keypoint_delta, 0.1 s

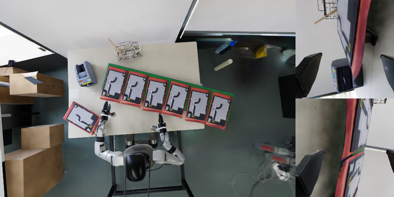R 102 1084 -85, -19 37 91, -7 -93 36, 83. L -318 1086 18, 16 25 96, -3 97 -25, 83. Camera 1199, 0 100 6, 100 0 0

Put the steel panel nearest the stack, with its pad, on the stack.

R500500500 L504526515504462517500486491
